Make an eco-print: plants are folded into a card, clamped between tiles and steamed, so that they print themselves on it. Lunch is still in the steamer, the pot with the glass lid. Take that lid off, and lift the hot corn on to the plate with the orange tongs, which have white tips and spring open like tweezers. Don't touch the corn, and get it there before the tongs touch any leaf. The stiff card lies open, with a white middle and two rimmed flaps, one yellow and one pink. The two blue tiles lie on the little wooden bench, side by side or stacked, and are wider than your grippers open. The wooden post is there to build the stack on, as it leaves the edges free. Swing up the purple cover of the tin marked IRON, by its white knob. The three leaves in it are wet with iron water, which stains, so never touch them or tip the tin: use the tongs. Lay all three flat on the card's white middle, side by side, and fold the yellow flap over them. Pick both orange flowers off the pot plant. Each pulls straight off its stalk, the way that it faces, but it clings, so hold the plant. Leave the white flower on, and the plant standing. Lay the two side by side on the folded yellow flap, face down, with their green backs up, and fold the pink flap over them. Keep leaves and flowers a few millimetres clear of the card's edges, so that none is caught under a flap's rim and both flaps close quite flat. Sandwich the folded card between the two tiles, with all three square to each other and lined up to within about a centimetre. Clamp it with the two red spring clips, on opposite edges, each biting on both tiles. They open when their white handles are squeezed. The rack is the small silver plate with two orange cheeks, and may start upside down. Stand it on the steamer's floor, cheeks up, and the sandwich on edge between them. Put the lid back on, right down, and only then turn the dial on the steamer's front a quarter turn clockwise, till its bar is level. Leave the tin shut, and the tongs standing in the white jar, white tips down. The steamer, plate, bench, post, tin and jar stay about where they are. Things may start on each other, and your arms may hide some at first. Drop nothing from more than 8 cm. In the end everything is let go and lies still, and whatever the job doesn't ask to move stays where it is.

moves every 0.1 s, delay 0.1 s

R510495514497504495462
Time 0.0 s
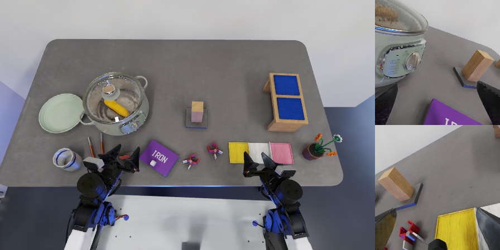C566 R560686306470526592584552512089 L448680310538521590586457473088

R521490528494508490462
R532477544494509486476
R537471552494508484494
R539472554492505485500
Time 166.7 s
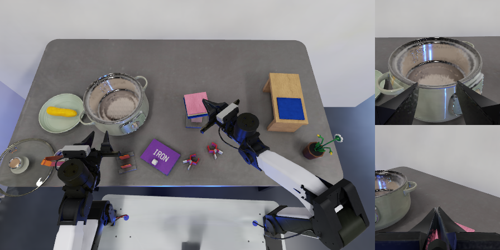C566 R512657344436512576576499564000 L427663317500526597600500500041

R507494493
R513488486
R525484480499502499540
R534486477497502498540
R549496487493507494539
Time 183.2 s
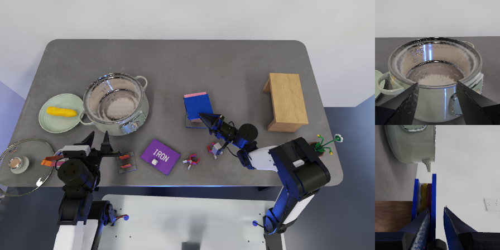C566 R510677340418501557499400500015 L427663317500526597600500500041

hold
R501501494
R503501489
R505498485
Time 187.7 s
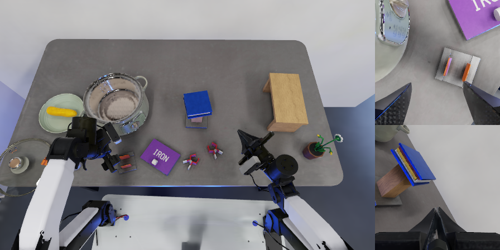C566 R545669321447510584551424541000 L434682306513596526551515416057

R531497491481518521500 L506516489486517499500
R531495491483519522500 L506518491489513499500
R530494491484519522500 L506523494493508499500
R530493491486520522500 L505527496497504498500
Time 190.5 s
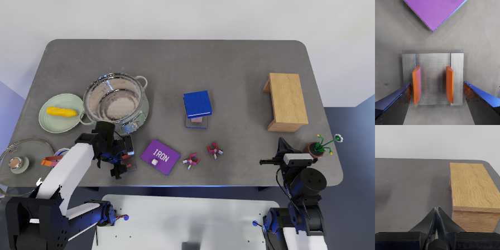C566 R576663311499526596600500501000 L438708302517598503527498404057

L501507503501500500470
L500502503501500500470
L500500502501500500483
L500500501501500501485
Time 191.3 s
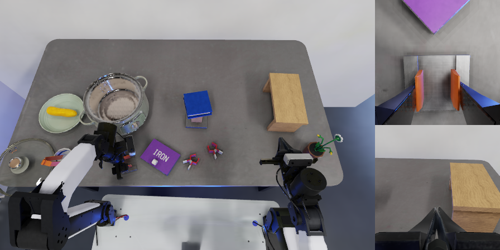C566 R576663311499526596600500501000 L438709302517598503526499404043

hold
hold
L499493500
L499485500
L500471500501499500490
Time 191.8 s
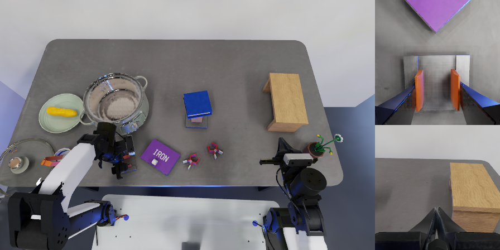C566 R576663311499526596600500501000 L438707303517598504527499404043

L501462500501498500490
L502452501502488498490
L503445501504479496490
L502444507505471495490
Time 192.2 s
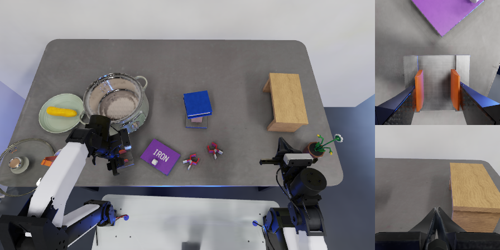C566 R576663311499526596600500501000 L438689304517598511539504408043

L501447513505468495490
L496458526503466497490
L490466536502465500490
L485477548501465502490
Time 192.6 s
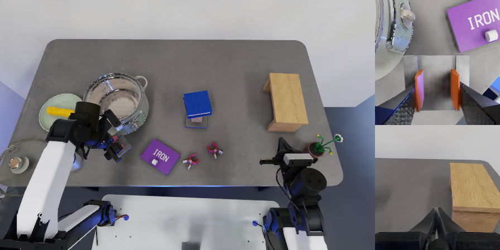C566 R576663311499526596600500501000 L437672314513597522572506431043

L483484555500465502490
L482491563499466500490
L482495566498467498490
L483499565497470497490
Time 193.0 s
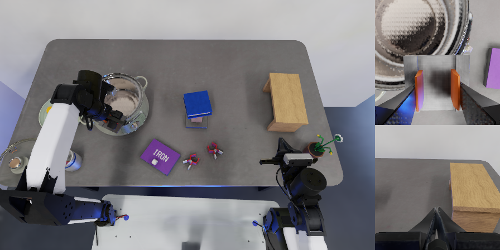C566 R576663311499526596600500501000 L432669334504597523592505462043

L484502561497472497490
L487507550497477497490
L489510540497482498490
L493521523498489499490
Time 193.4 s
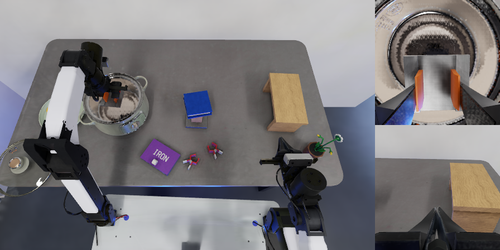C566 R576663311499526596600500501000 L427671359501598518600499496043

L496533510499494500490
L498534505
L499528507503499501490
L498524507504500501490
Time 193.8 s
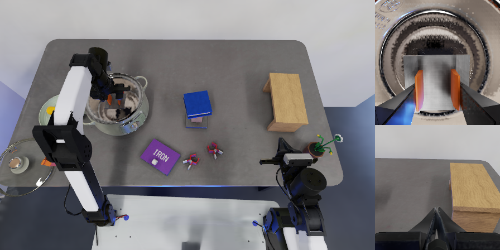C566 R576663311499526596600500501000 L427686359501599514600499501043

L498524507504500501490
L498521507503500501490
L498518507503500501490
L498514506503500501490
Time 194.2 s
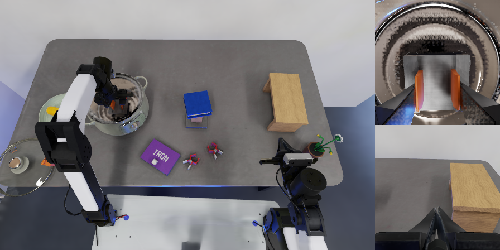C566 R576663311499526596600500501000 L427694360501599515600499501043

L498512505
L498505505502500501514
L499501505502500501514
L499500504501500501511
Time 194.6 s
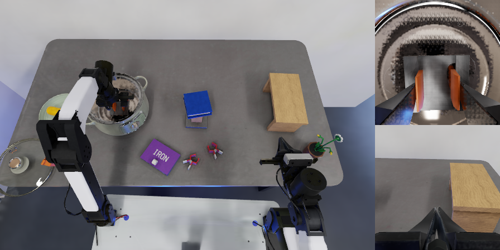C566 R576663311499526596600500501000 L427697360501599516600499501050

L499501503
L499501502
L499502501
hold
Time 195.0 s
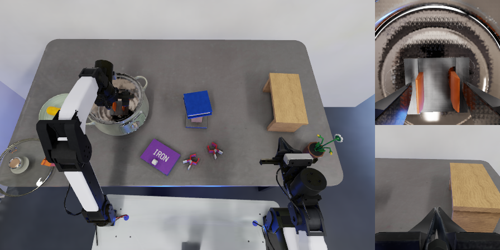C566 R576663311499526596600500501000 L426697361501599517600499501056

hold
hold
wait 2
R490504498494497507540 L500491500
R480507497489495513540 L500482500
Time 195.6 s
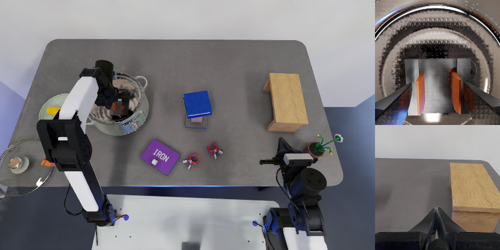C566 R576662311498527596600500502005 L426697361500598517600499501056

R469513496482493519540 L500475499
R465517494478493521521 L500471497
R463517493475494522508 L500466496
R461517492474495521500 L500463495
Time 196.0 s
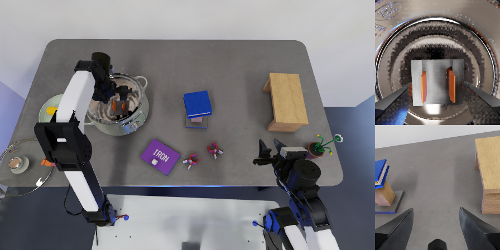C566 R564666310482544588597523509051 L426687362500598518600499501056

R460517492472497519500 L501460486502500500500
R460517492470499517500 L501459477505500500500
R459517491469502515500 L502469459515500501500
R459518490468503513500 L502481445524500501500
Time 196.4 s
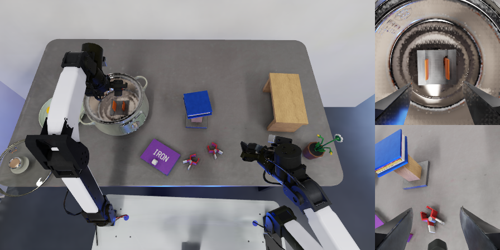C566 R549671309465564568588548500052 L426673356500597524600500501056

R459517490468506510500 L503486442530500501500
R459517490468508507500 L502485446533500501500
R460517490468511503500 L502486451530500501500
R461517490468513500500 L502487455527500501500
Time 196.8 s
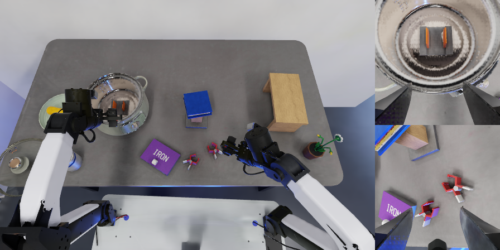C566 R532676307459581541581553475052 L427668331500583556600499501056

R461518489468515497500 L502489463522500501500
R462518488469516495500 L501490470517500501500
R464517487471518492500 L501494485510500500500
R465517487472519489500 L500496496504500500500
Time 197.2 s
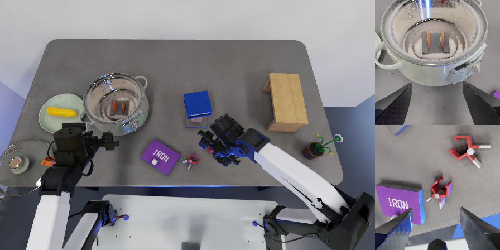C566 R515682305465593514575536444052 L427664317500566575600500500056

R471518488476517488500 L500498501
R477518489480516487500 L500497501
R485519490485513489500 L500496500
R489521491488510490500 L500496500
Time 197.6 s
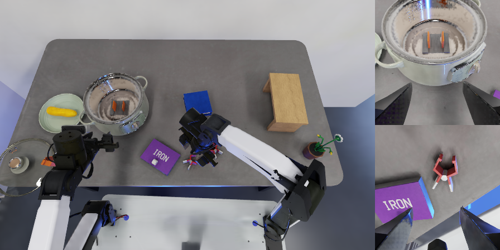C566 R502687303477597495565512425052 L427664316500565576600500500056

R496525492492506493500 L500497500
R500529494495503496500
R503521495497502497500
R503512496498501497500
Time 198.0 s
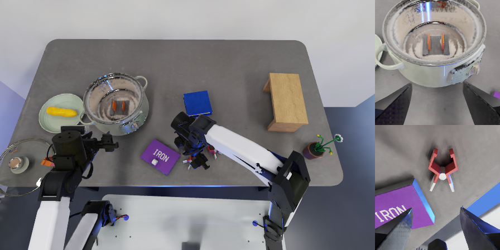C566 R499695302481598489560503420052 L427664316500564577600500500056

R504506496498501497500
R505506497498501497500
R506506497498500497500
R506506497498500497500
R505505497498500497500
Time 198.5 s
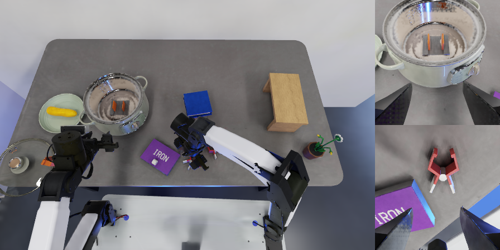C566 R499695301481598489560503420052 L427664316500564577600500500056

R503504498
R502502499
hold
hold
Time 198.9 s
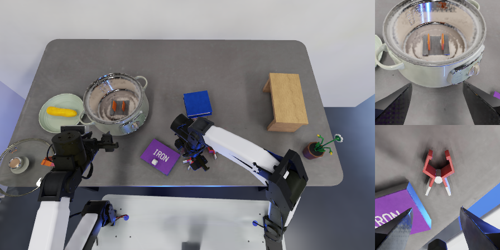C566 R499696300483598488560501420052 L427664316500564577600500500056

hold
R500511499
R499522498
R497526498
R495524500
R495519500
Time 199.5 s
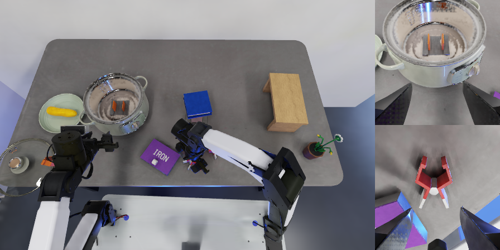C566 R500705299484598487560499420052 L427664316500564577600500500056

R496516500
R497513500
R497512501
R497507501500500501460
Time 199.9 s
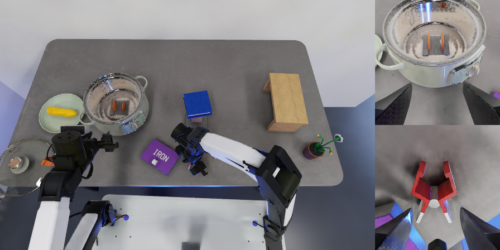C566 R499710299484598487560500420052 L427664316500564577600500500056

R498502501500499501460
R498500500500500501462
R499500500500500500479
R499500500500500500485
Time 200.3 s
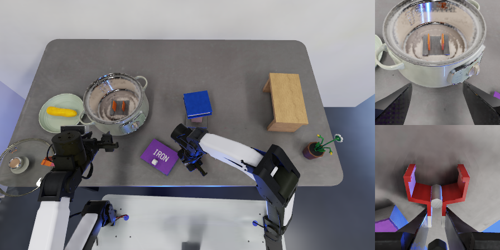C566 R499711299483598487560500420016 L427664316500564577600500500056

R499500500500500500485
R499500500500500500485
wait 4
R500494500
R500488500
R499475502502500501490
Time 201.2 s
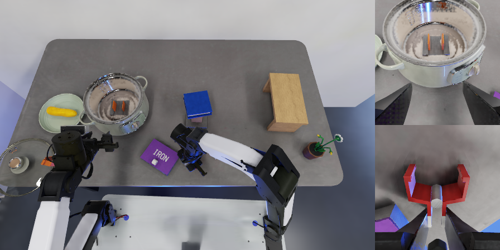C566 R499711299484598487560499420016 L427664316500564577600500500056

R498464504503499502490
R490466520513498506490
R484474534521498509490
R477479545528498512490
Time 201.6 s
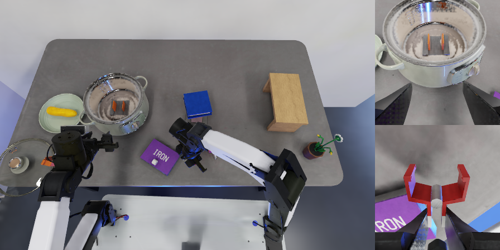C566 R496700303479598496561510421016 L427664316500564577600500500056

R473479551532499514490
R472476551533500515490
R470473550533501516490
R470468547533502517490
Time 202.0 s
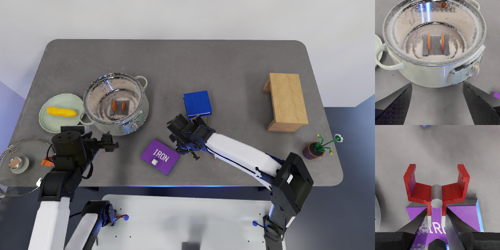C566 R487694321465588532557547433016 L427664316500564577600500500056

R470466545532503518490
R475468540532505519490
R479473536532507519490
R485481529530509519490
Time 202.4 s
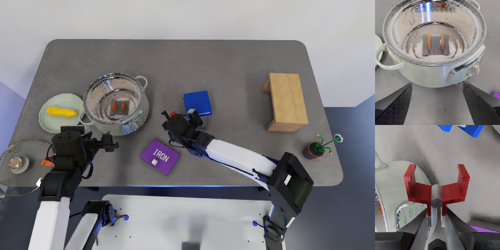C566 R477685337452557567540582459016 L427664316500564577600500500056

R488483526530511521490
R493485522527512521490
R497485518525512521490
R500485514520511518490
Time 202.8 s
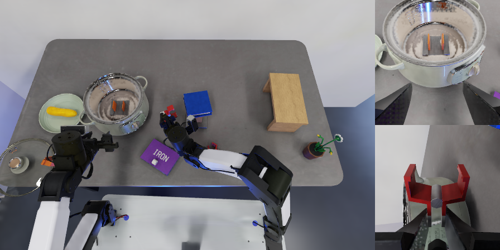C566 R474685345454521587516598485016 L427664316500564577600500500056

R502487511516509516490
R510489509511506511490
R517489508507503507490
R514491505504502503490
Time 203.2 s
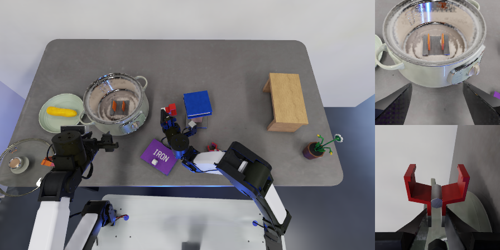C566 R476684348460503592502600497016 L427664316500564577600500500056

R506494502
R500493499
R500494499
R500494500
R500494500
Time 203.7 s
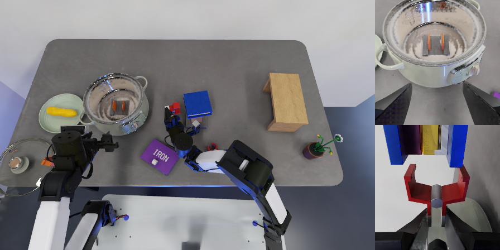C566 R479683349462501593501600499016 L427664316500564577600500500056

R500495500
R500498499
hold
hold
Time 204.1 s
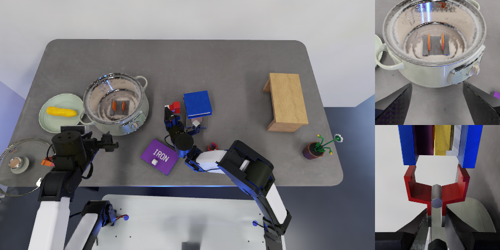C566 R479682349462500592501600500016 L427664316500564577600500500056

R507499502500501500490
R515499504500503500490
R518499506
R517500505
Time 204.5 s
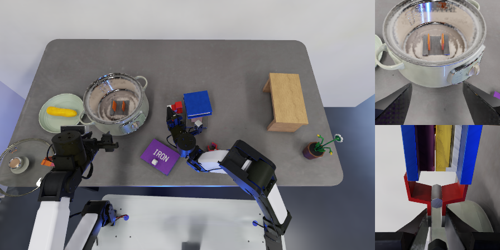C566 R482682350463500593501600500016 L427664316500564577600500500056

R514500504
R513500503
R508499501500499501529
R503499500500500501529
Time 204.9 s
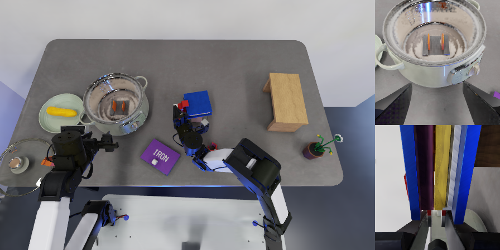C566 R488682351464500593501600500023 L427664316500564577600500500056

R500500500500500501521
hold
hold
hold
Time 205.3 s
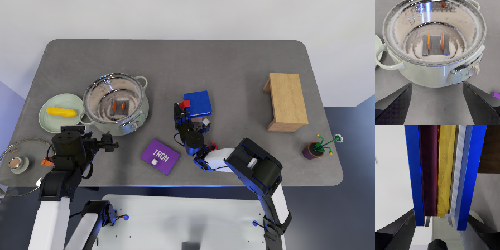C566 R488681351464500593500600500044 L427664316500564577600500500056

hold
hold
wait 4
R500500494
R500500487
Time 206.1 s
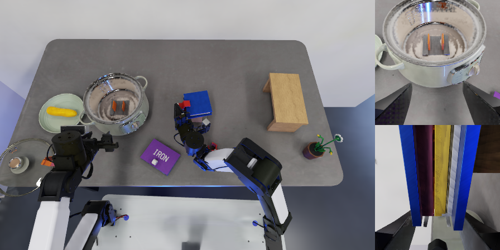C566 R488682351464500593500600500044 L427664316500564577600500500056

R500499483
R501496484
R503496477501500498508
R505496469500499495508
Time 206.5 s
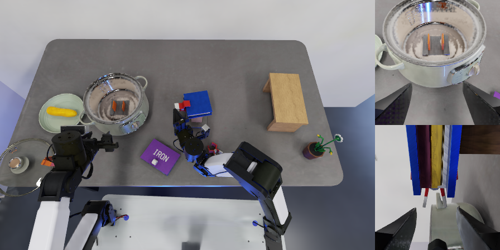C566 R488682343463501593501600499047 L427664316500564577600500500056

R509492471500496486505
R515490479499494477500
R518491485498491470500
R518495485497488467500
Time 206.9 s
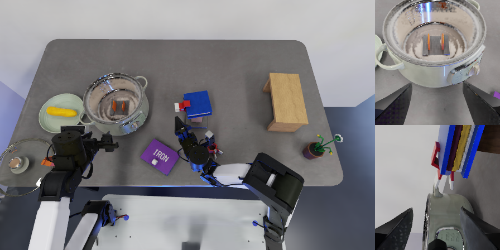C566 R492677334458511590523597499052 L427664316500564577600500500056

R519497485496486466500
R520498485495485466500
R522500485495484467500
R523500485495484467500
